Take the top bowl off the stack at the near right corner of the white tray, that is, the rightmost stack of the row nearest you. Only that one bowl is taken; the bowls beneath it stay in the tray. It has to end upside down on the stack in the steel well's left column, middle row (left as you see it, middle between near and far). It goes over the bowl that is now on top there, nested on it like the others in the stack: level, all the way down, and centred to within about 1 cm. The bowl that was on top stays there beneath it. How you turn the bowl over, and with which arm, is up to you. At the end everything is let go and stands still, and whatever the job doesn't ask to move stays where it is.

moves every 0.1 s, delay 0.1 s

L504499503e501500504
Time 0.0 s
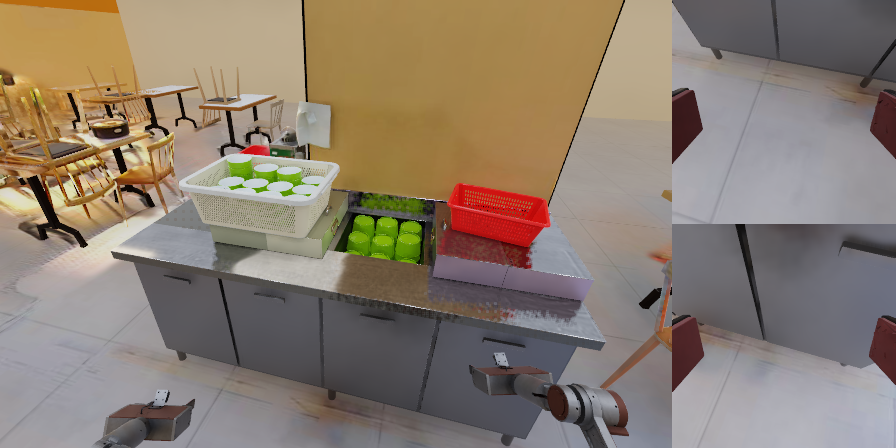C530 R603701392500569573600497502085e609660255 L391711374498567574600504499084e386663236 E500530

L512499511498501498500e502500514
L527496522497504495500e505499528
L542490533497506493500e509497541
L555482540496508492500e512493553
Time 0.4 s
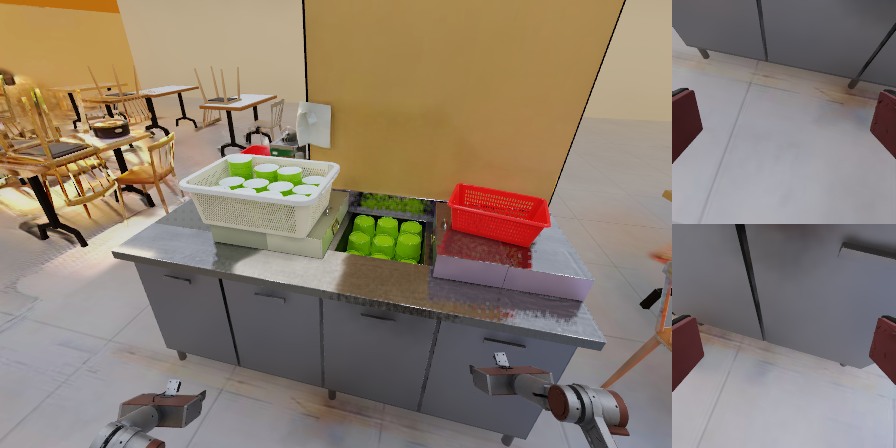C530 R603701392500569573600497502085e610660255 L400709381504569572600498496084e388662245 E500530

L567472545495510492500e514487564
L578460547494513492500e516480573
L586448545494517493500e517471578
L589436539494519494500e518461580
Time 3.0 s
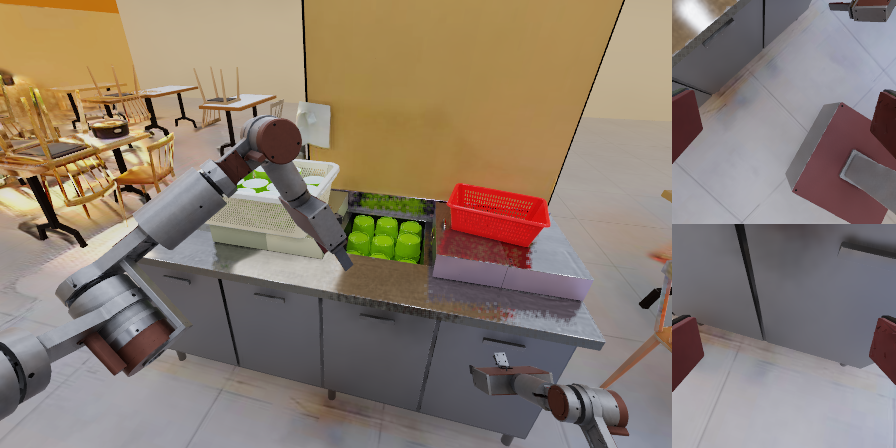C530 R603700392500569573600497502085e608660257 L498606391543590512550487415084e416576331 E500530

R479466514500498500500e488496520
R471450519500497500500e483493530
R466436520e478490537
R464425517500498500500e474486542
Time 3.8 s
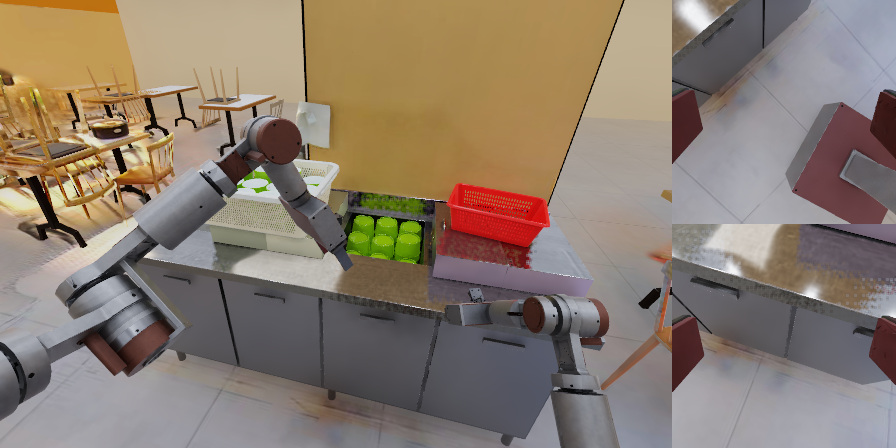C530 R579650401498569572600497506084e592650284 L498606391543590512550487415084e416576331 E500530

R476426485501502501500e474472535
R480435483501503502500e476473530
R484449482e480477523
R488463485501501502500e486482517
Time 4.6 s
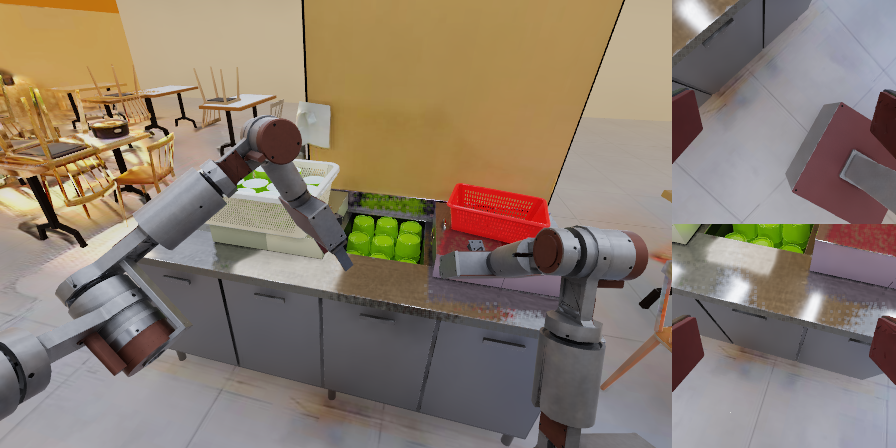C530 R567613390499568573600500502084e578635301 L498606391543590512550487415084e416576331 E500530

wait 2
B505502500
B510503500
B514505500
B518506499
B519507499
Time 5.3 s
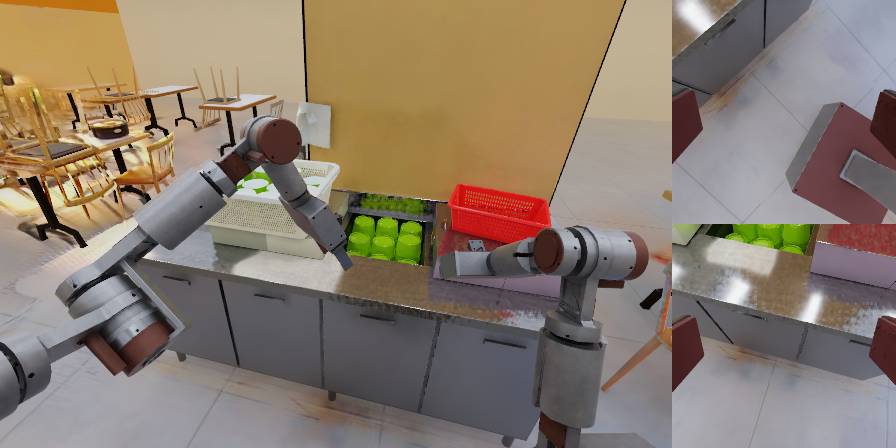C530 R567613390499568573600500501084e578635301 L498606391543590512550487415084e416576331 E500530

B519507500
B519507500
B519506500
B519506500
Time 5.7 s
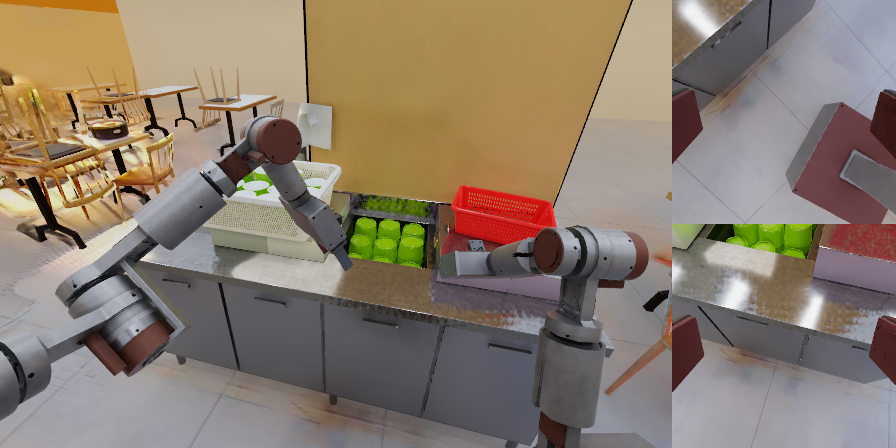C530 R567613390499568573600500501084e578635301 L498606391543590512550487415084e416576331 E500530

B519506500
B519507500
B519507499
B519507499
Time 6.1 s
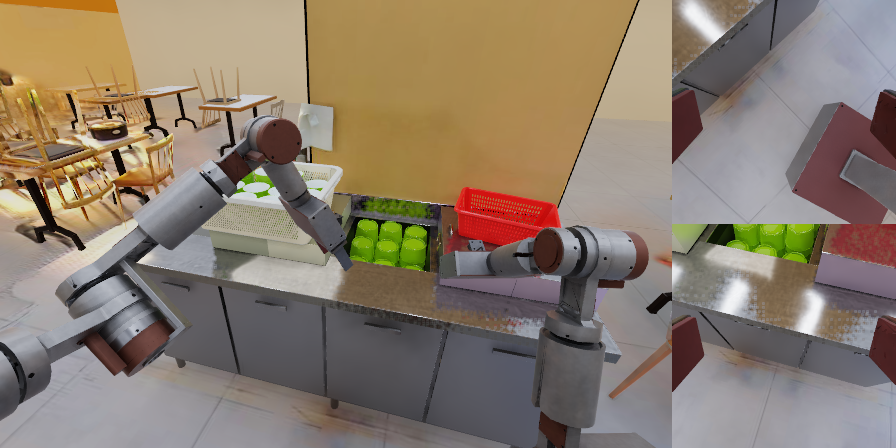C530 R567613390499568573600500501084e578635301 L498606391543590512550487415084e416576331 E500530

B519507499
B519507500
B519507500
B519507500
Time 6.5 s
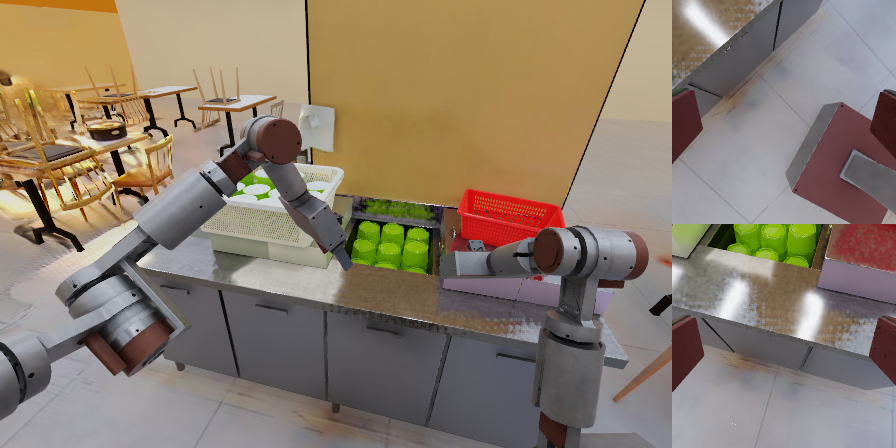C530 R567613390499568573600500501084e578635301 L498606391543590512550487415084e416576331 E500530

B519507500
B519506500
B519506499
B519506500
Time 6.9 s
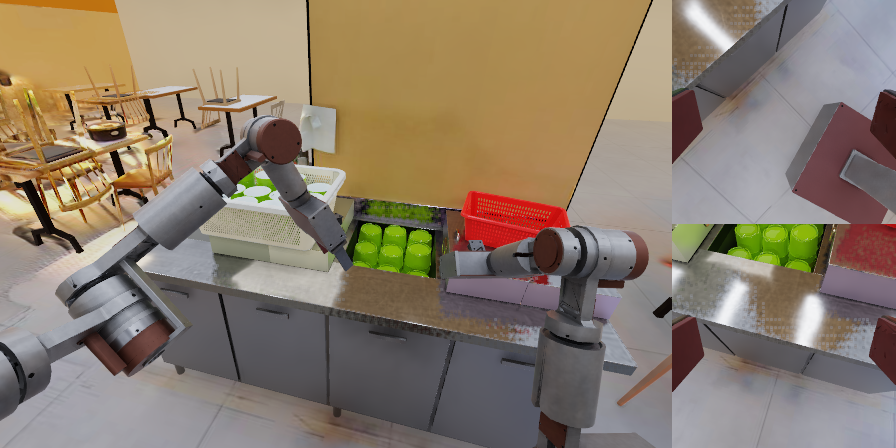C530 R567613390499568573600500501084e578635301 L498606391543590512550487415084e416576331 E500530

B519507500
B519507499
B519507500
B519507500
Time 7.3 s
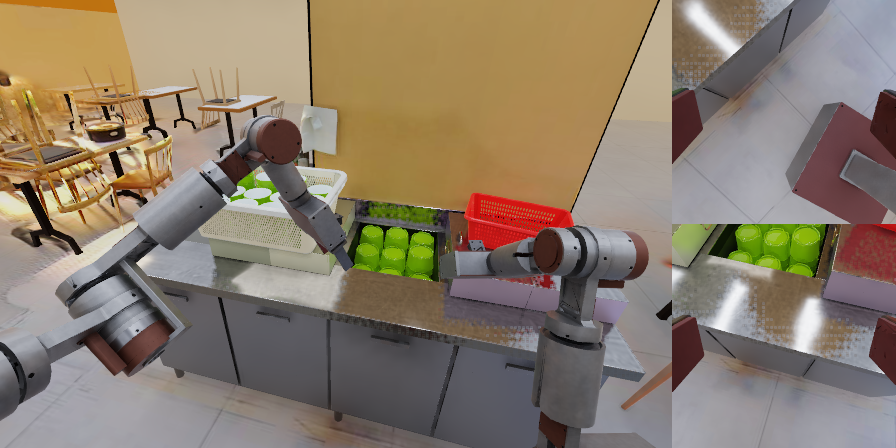C530 R567613390499568573600500501084e578635301 L498606391543590512550487415084e416576331 E500530

B519507499
B519507499
B519507500
B519507500
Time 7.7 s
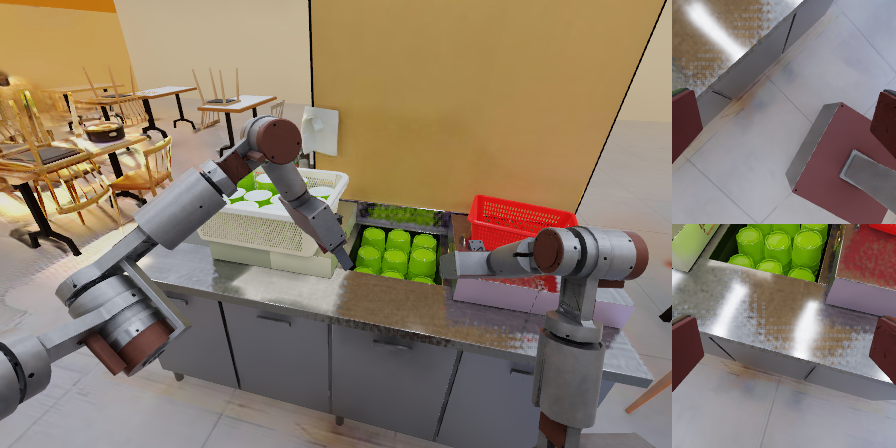C530 R567613390499568573600500501084e578635301 L498606391543590512550487415084e416576331 E500530

B519507500
B519506499
B519506500
B519506500
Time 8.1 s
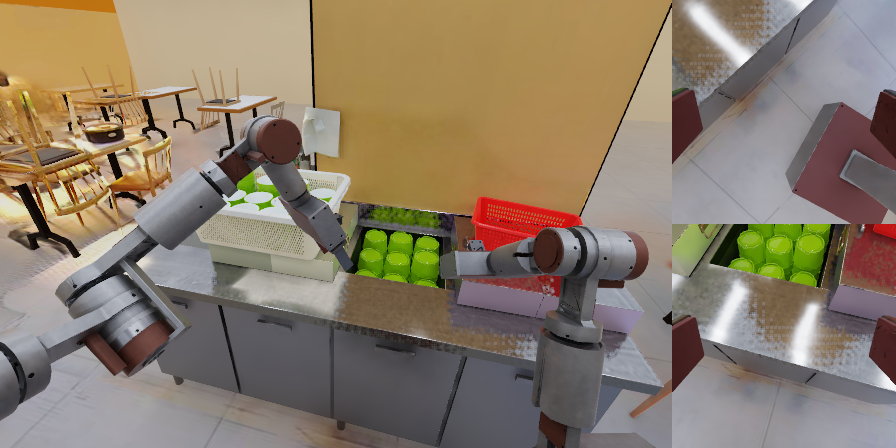C530 R567613390499568573600500501084e578635301 L498606391543590512550487415084e416576331 E500530

B519507499
B519507500
B519507500
B519507500
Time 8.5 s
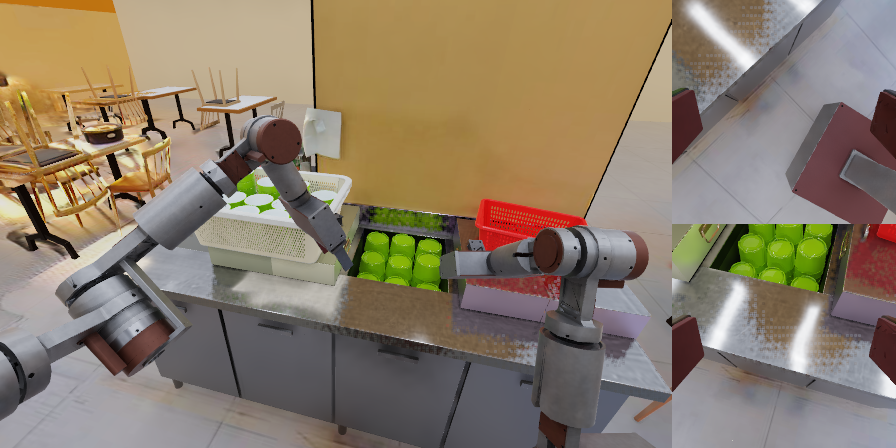C530 R567613390499568573600500501084e578635301 L498606391543590512550487415084e416576331 E500530

B519507499
B519507499
B519507500
B519506500
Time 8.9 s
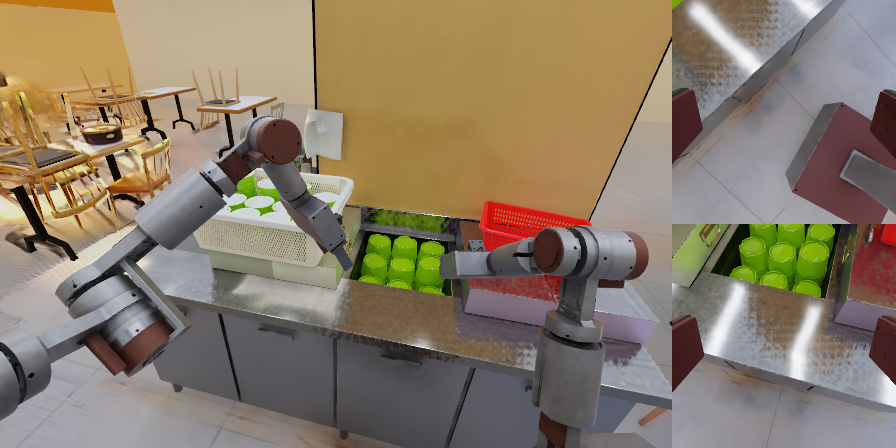C530 R567613390499568573600500501084e578635301 L498606391543590512550487415084e416576331 E500530

B519506499
B519506500
B519507500
B519507499
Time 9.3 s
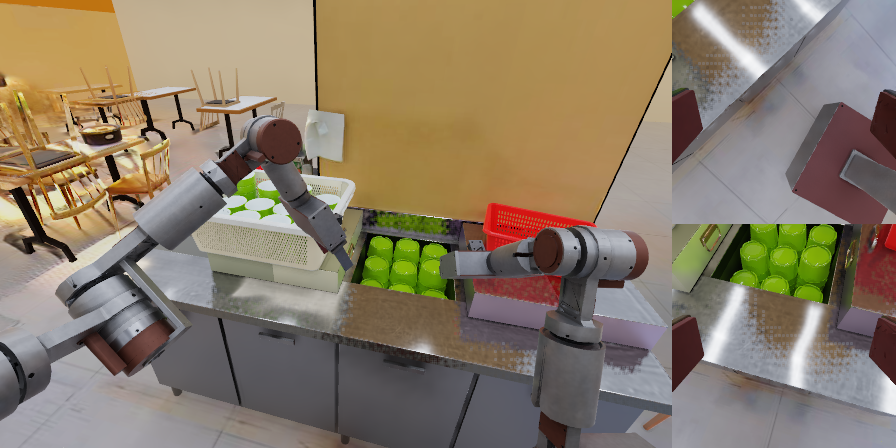C530 R567613390499568573600500501084e578635301 L498606391543590512550487415084e416576331 E500530

B519507499
B519507500
B519507500
B519507500
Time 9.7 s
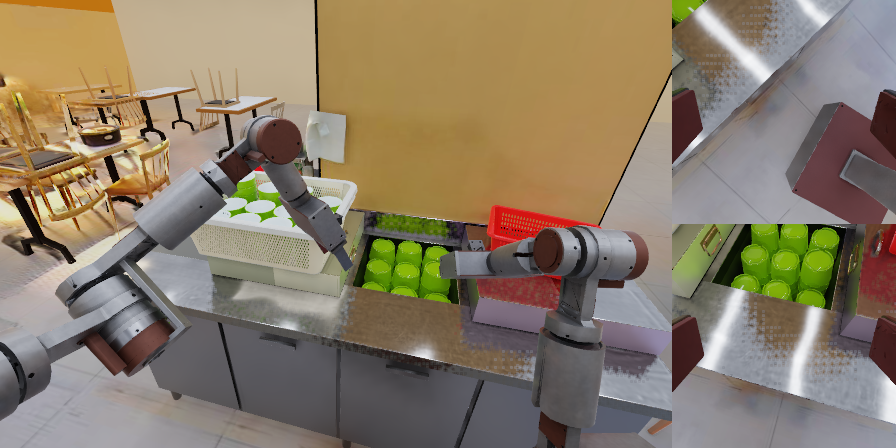C530 R567613390499568573600500501084e578635301 L498606391543590512550487415084e416576331 E500530

B519507499
B519507499
B519507500
B519506500
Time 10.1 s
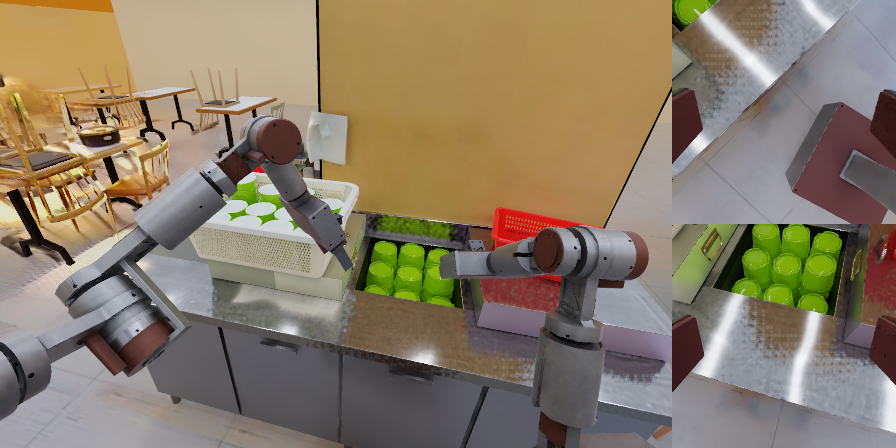C530 R567613390499568573600500501084e578635301 L498606391543590512550487415084e416576331 E500530

B519506500
B519506500
B519507500
B519507499
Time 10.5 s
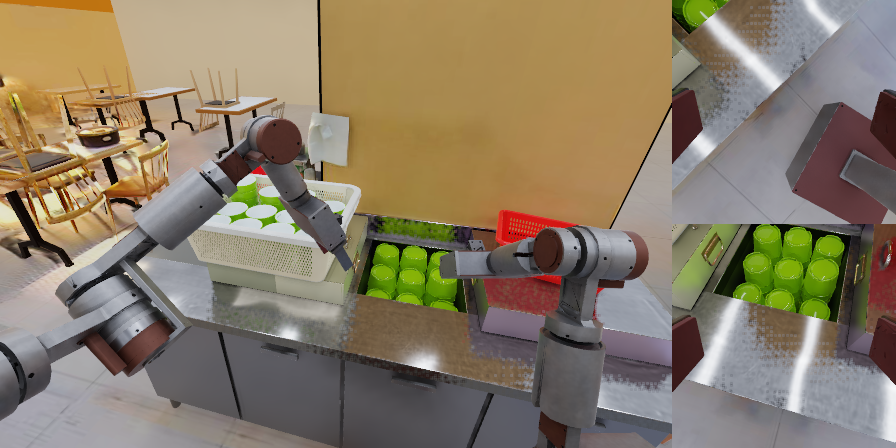C530 R567613390499568573600500501084e578635301 L498606391543590512550487415084e416576331 E500530

B519507499
B519507500
B518507500
B518507500
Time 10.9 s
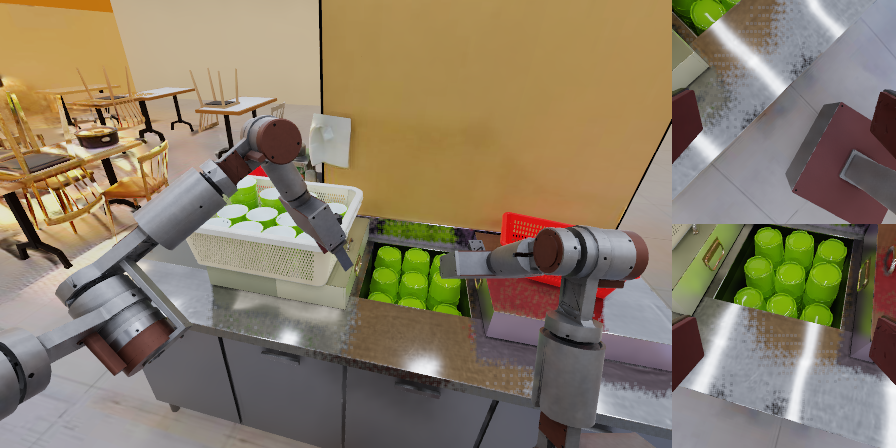C530 R567613390499568573600500501084e578635301 L498606391543590512550487415084e416576331 E500530

B519507500
B519507500
B519506499
B519506499
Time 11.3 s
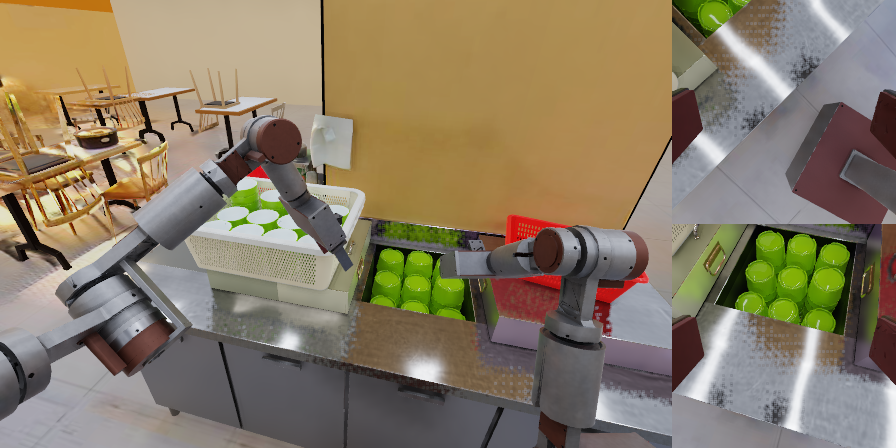C530 R567613390499568573600500501084e578635301 L498606391543590512550487415084e416576331 E500530

B519506500
B519507500
B519507500
B519507499
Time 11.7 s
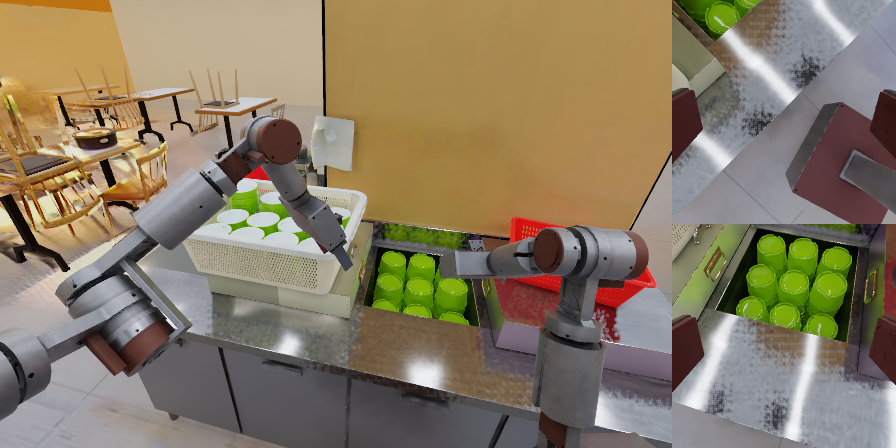C530 R567613390499568573600500501084e578635301 L498606391543590512550487415084e416576331 E500530

B519507499
B519507500
B519507500
B519507500
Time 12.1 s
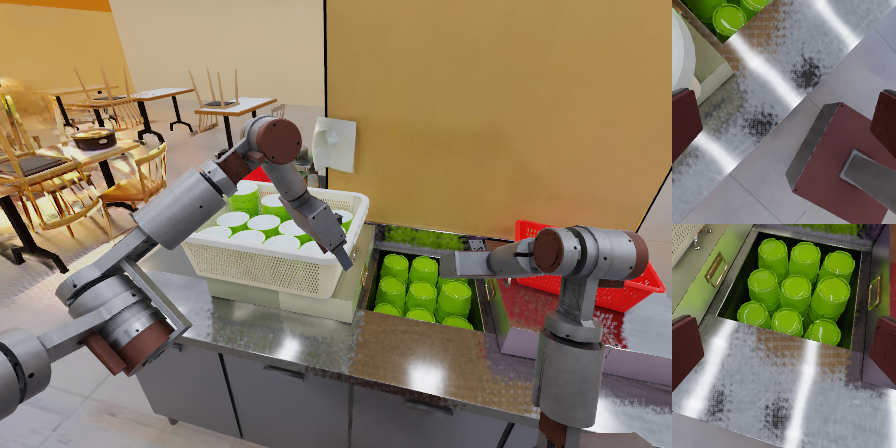C530 R567613390499568573600500501084e578635301 L498606391543590512550487415084e416576331 E500530

B519507499
B519506499
B519506500
B519506500
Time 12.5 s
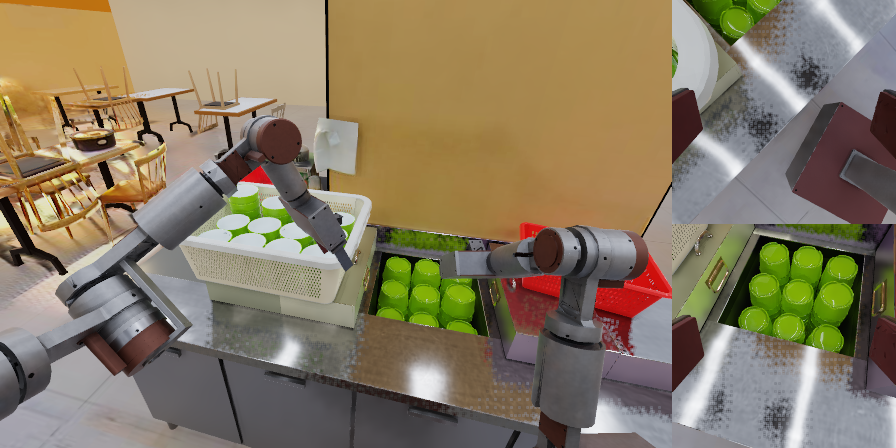C530 R567613390499568573600500501084e578635301 L498606391543590512550487415084e416576331 E500530

B519507499
B519507499
B519507500
B519507500
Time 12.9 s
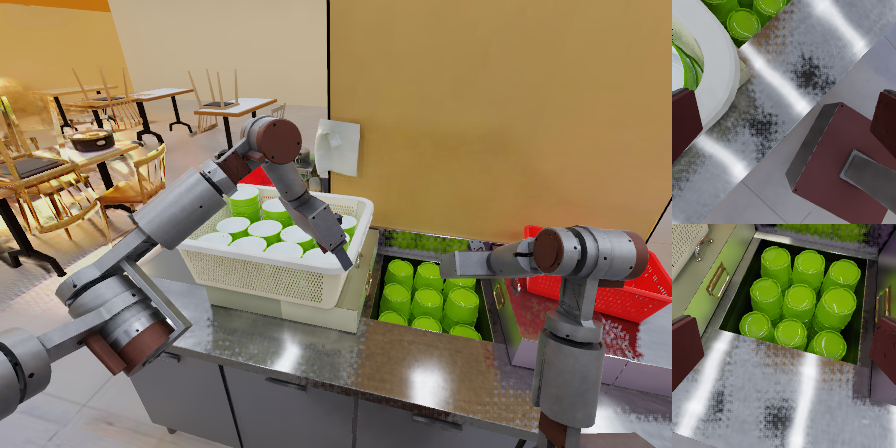C530 R567613390499568573600500501084e578635301 L498606391543590512550487415084e416576331 E500530

B519507500
B519507499
B519507499
B519507500
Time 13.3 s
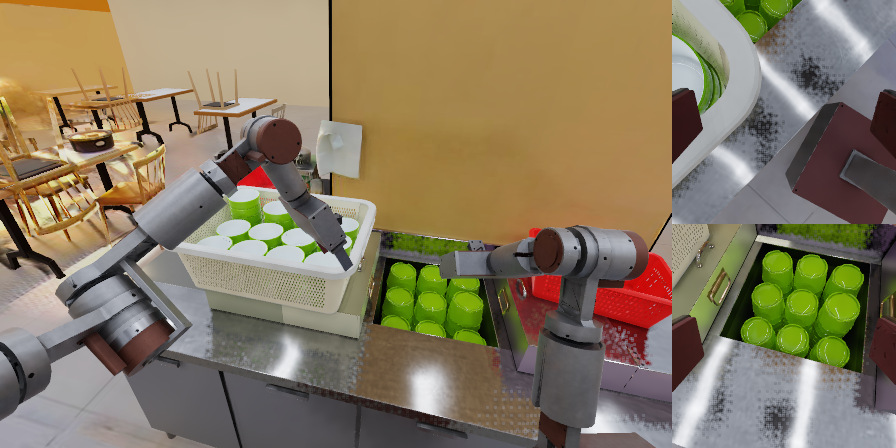C530 R567613390499568573600500501084e578635301 L498606391543590512550487415084e416576331 E500530

B519507500
B519506500
B519506500
B519506500
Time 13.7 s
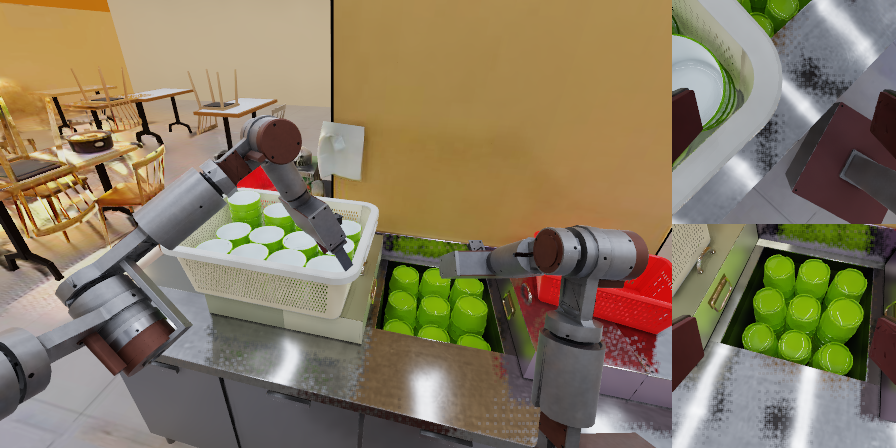C530 R567613390499568573600500501084e578635301 L498606391543590512550487415084e416576331 E500530

B519507500
B519507499
B519507499
B519507499
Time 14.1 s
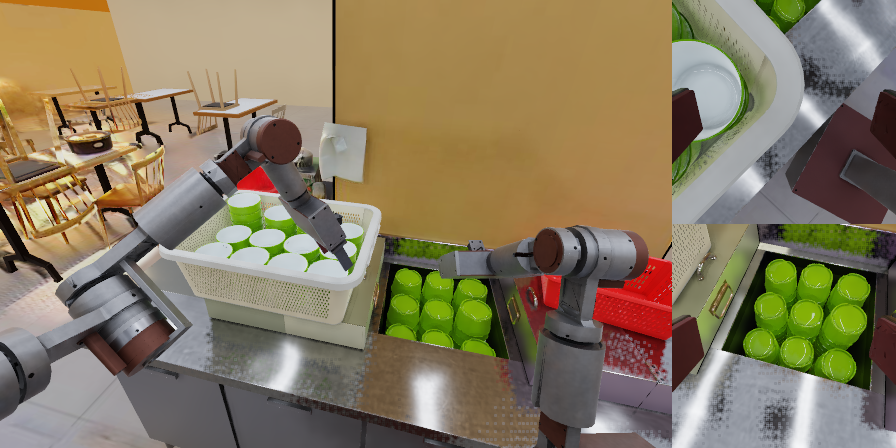C530 R567613390499568573600500501084e578635301 L498606391543590512550487415084e416576331 E500530

B519507500
B519507500
B519507500
B519507499
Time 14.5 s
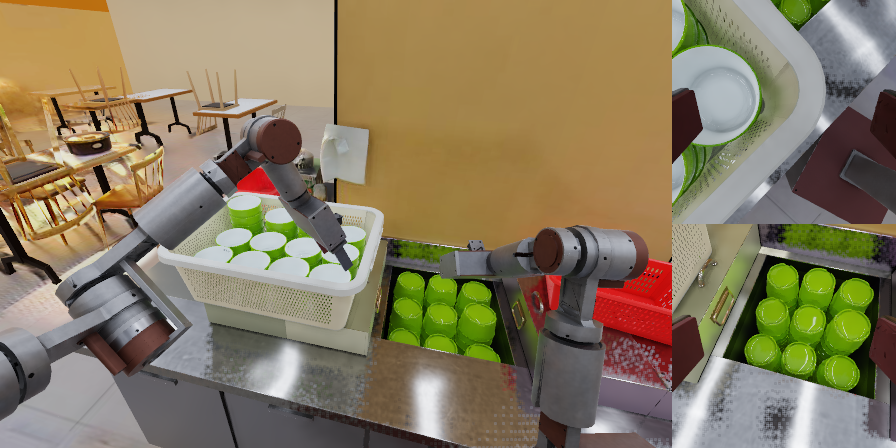C530 R567613390499568573600500501084e578635301 L498606391543590512550487415084e416576331 E500530

B519507499
B519506500
B519506500
B518506500
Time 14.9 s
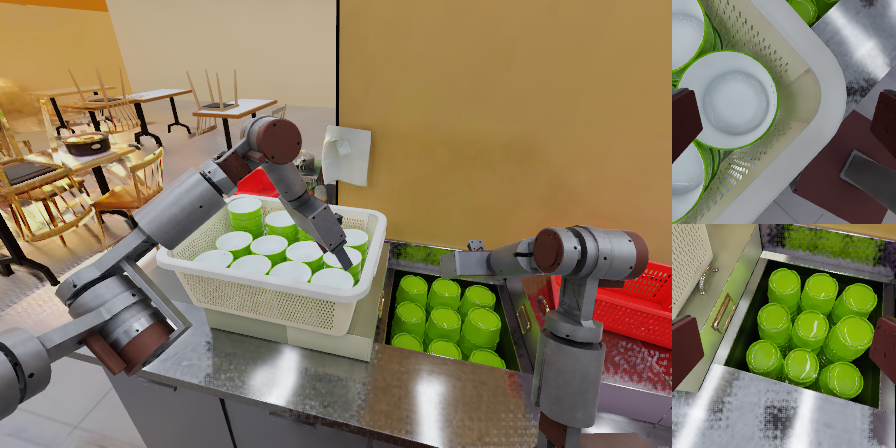C530 R567613390499568573600500501084e578635301 L498606391543590512550487415084e416576331 E500530

B519507500
B519507499
B519507499
B519507500
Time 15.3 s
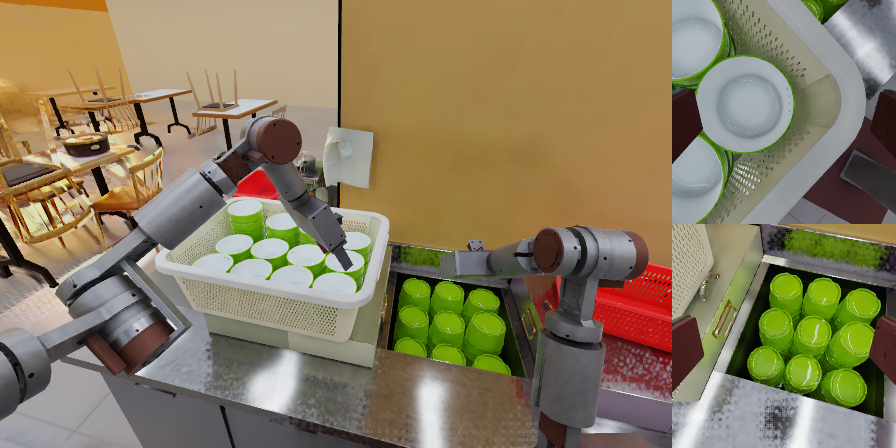C530 R567613390499568573600500501084e578635301 L498606391543590512550487415084e416576331 E500530

B519507500
B519507500
B519507499
B519507500
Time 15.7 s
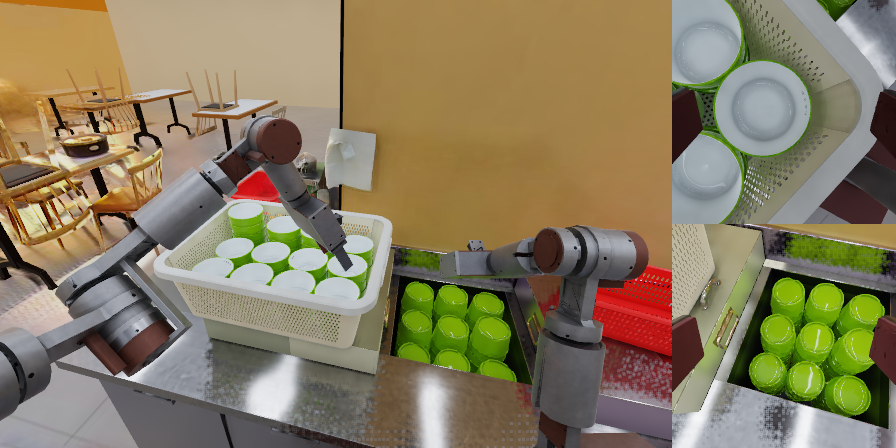C530 R567613390499568573600500501084e578635301 L498606391543590512550487415084e416576331 E500530

B519507500
B519506499
B519506499
B519506500
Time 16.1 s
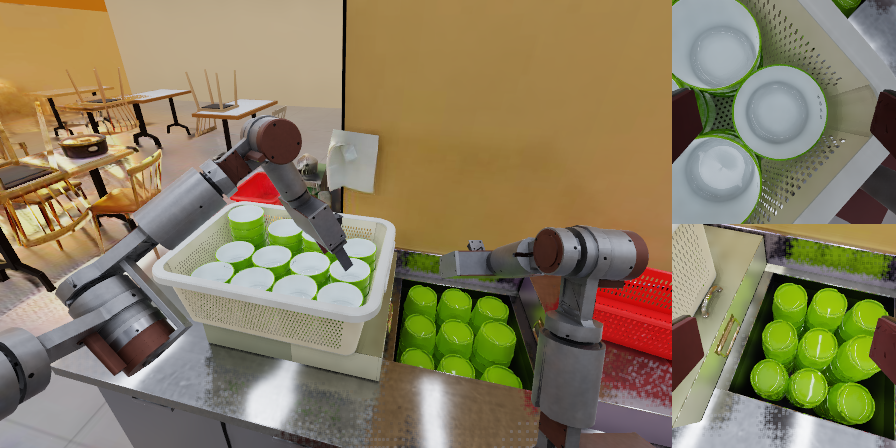C530 R567613390499568573600500501084e578635301 L498606391543590512550487415084e416576331 E500530

B519507500
B519507499
B519507499
B519507500
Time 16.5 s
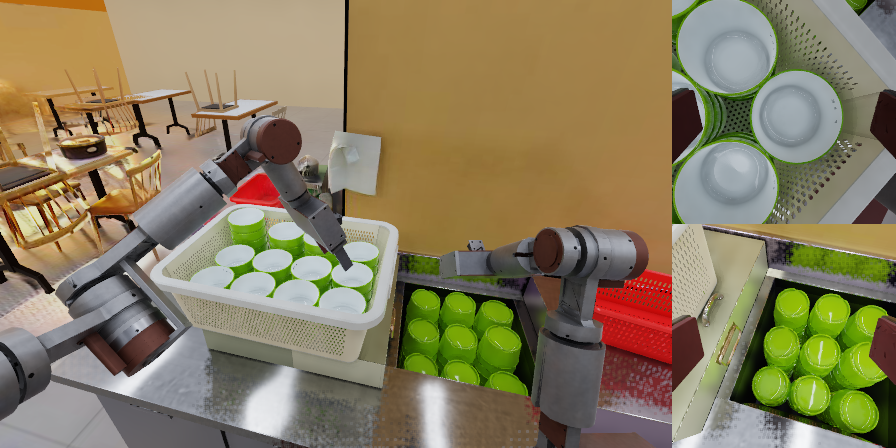C530 R567613390499568573600500501084e578635301 L498606391543590512550487415084e416576331 E500530

B519507500
B519507500
B514505500
B509503500
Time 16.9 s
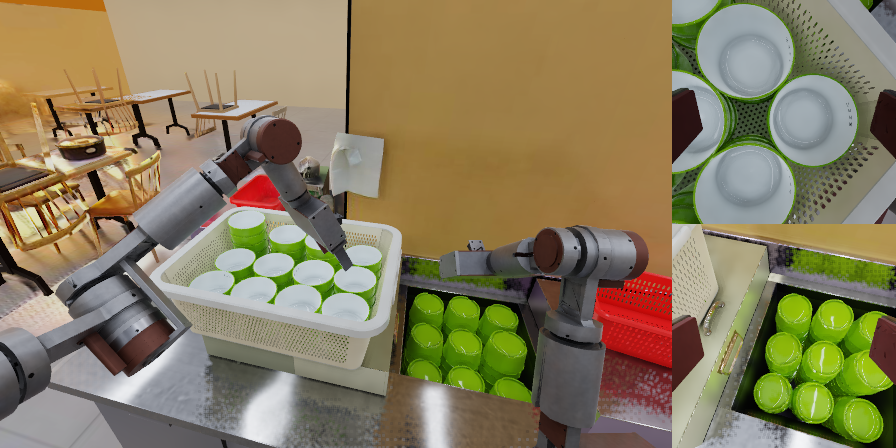C530 R567613390499568573600500501084e578635301 L498606391543590512550487415084e416576330 E500530

B505502500
hold
hold
hold
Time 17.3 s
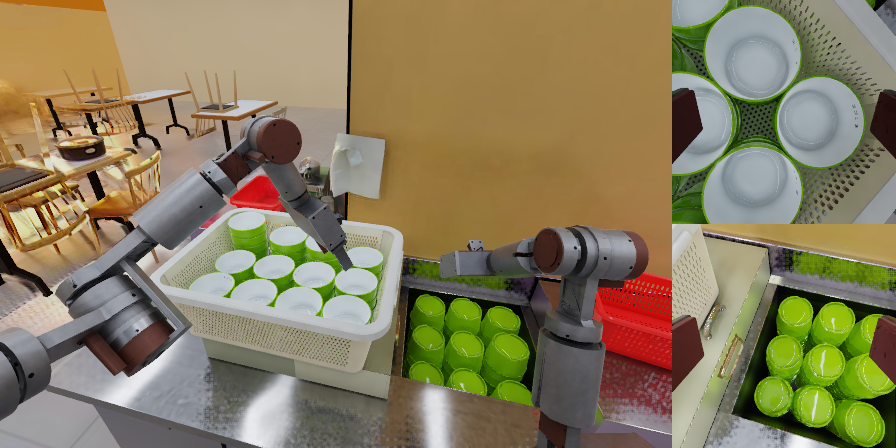C530 R567613390499568573600500501084e578635301 L498606391543590512550487415084e415578330 E500530

hold
L499520500e496513499
L499560496e486540496
L499570491e484546494
L499535493e493523496
L499509498
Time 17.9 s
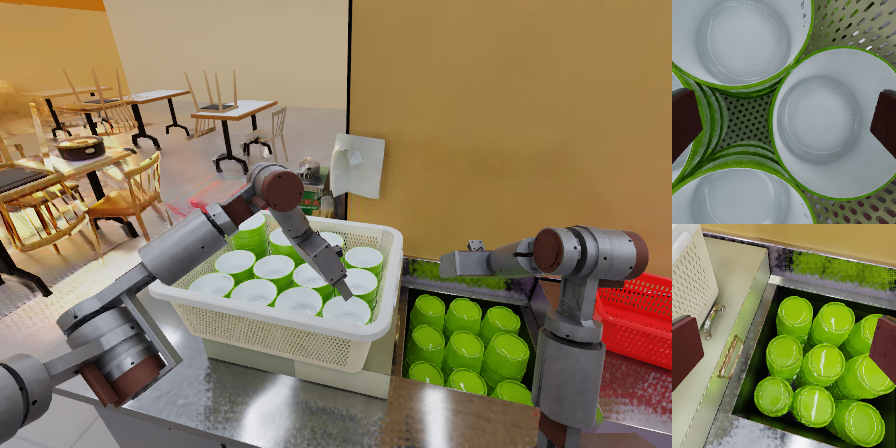C530 R567613390499568573600500501084e578635301 L499626388543590511549487414084e412589329 E500530

hold
hold
hold
L499506502500500501460
L498512503500500501460
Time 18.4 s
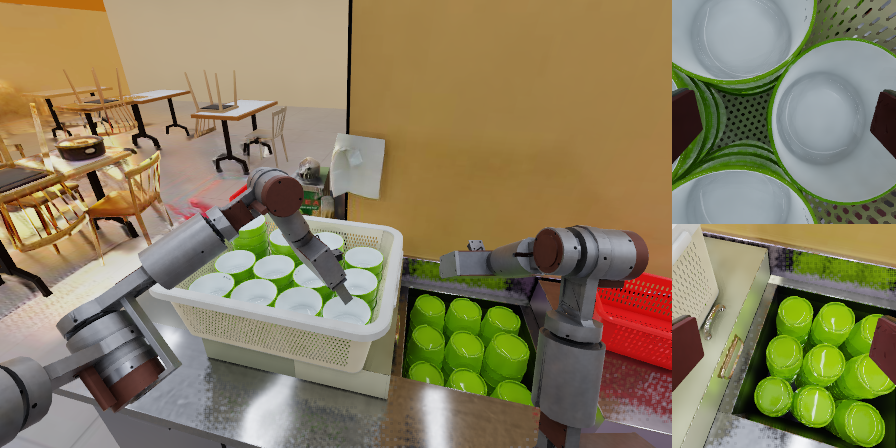C530 R567613390499568573600500501084e578635301 L498627389543590511550487414075e411590329 E500530

L498510502500500500461
L499510501500500500477
L499511500500500500490
L500511500
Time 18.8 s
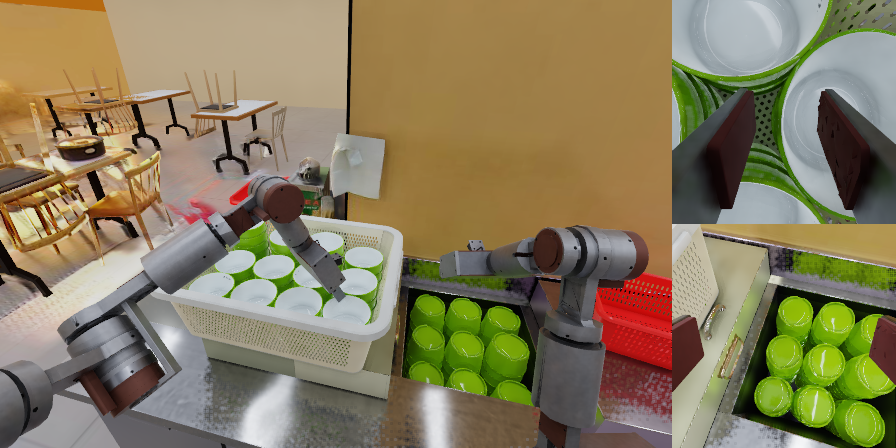C530 R567613390499568573600500501084e578635301 L498631389543590511550487414029e411592328 E500530

L500510500
L500509500e495500501
L500507500e495498501
L499505500
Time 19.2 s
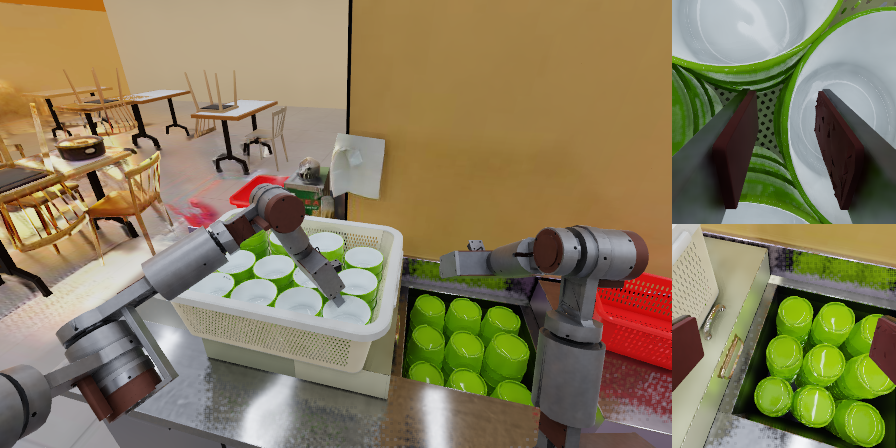C530 R567613390499568573600500501084e578635301 L498635389543590511550487414027e410594328 E500530

L500504500
L500502500500500500473
L500501500500500500473
L500500500500500500491
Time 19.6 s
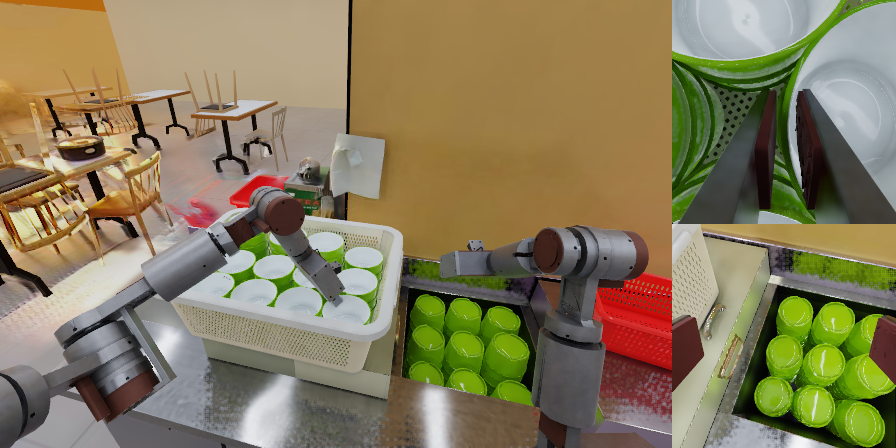C530 R567613390499568573600500501084e578635301 L498636389543590511550487414005e410594328 E500530

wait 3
L500498500
L500496500
L500491500
L500486500
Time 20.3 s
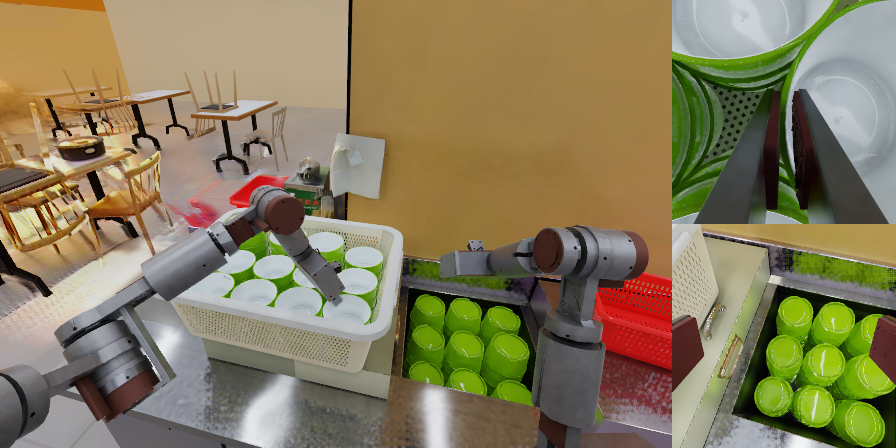C530 R567613390499568573600500501084e578635301 L498635389543590511550487414005e410593328 E500530

L500485500
L500489500
L500496500
hold
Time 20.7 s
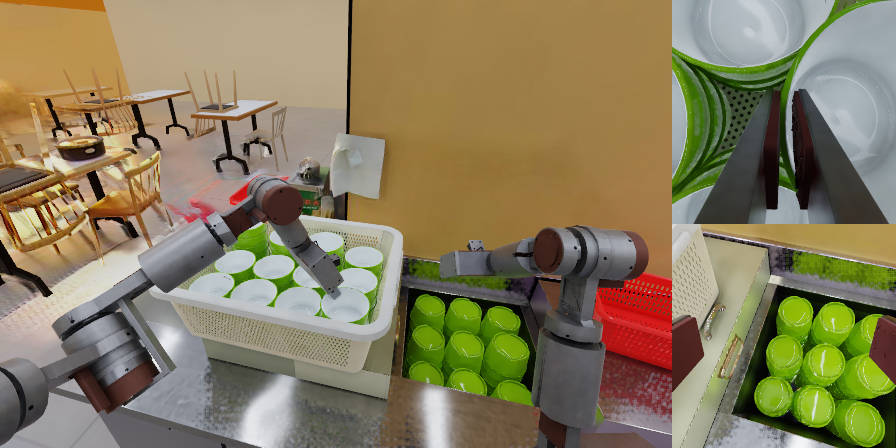C530 R567613390499568573600500501084e578635301 L497631390542590511550487414005e410590329 E500530

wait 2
L500479503e504488502
L500433505e514461506
L500403500e521443506
L502419495e517452503
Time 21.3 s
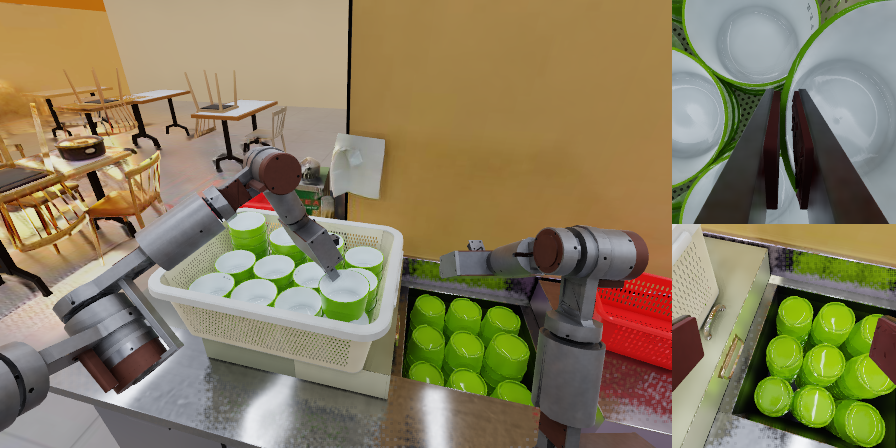C530 R567613390499568573600500501084e578635301 L497613391542590511551487415005e413582330 E500530

L502463496e508478500
L501492499
hold
hold
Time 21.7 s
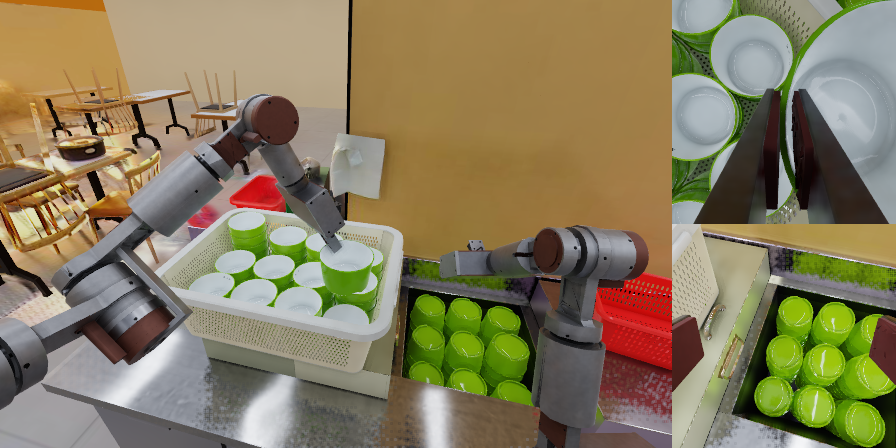C530 R567613390499568573600500501084e578635301 L497598390542590512550487414005e417571331 E500530

hold
R501497502501501500500e502500501
R501490508505501501500e507501501
R501479515511501503500e514503501
R501469519516500505500e522504501
R498460520519499507500e528504501
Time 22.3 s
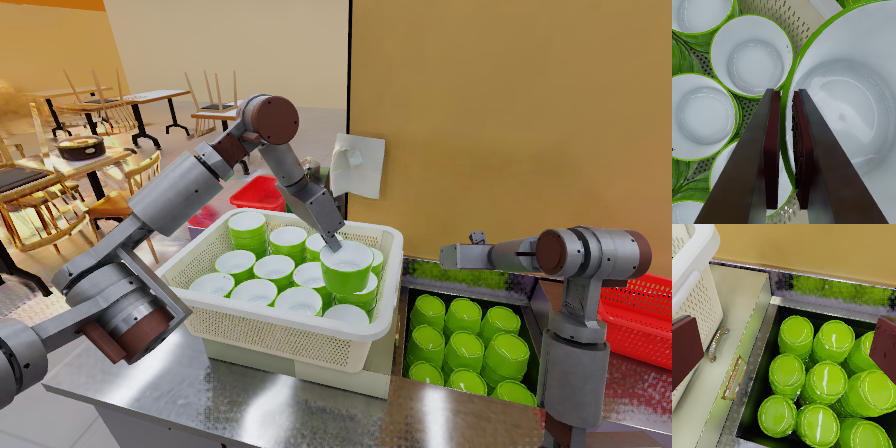C530 R567606395498559581600504500084e582635302 L497598390542590511550487414005e417571331 E500530

R495453518521498510500e532504500
R490447513523496512500e537504499
R485445505523494514500e540504497
R481446497522491515500e541502496
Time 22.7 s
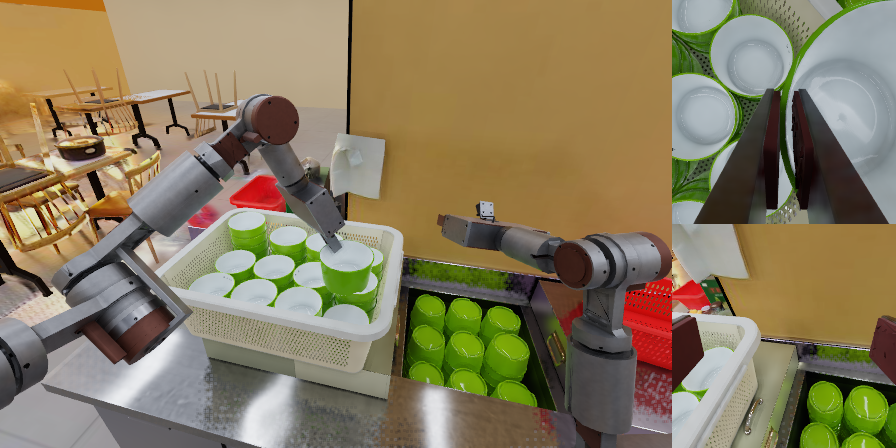C530 R564585401486529595598520508084e596637302 L497598390542590511550487414005e417571331 E500530

R477447488520488516500e543501495
R476452480517486517500e541499494
R476456473515485518500e540499492
R478463468511484518500e538498491
